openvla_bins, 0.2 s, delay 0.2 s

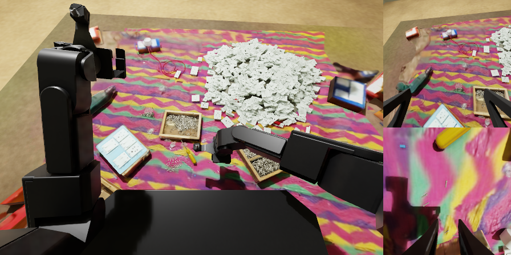R 111 123 711, -1 47 88, 7 -88 47, 26. L -238 -185 456, -9 -45 89, 99 6 13, 99. Base. Camera 751, -1 -49 -87

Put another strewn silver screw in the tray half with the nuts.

120 128 132 128 130 131 66 128 128 128 128 128 128 253 128 128 128
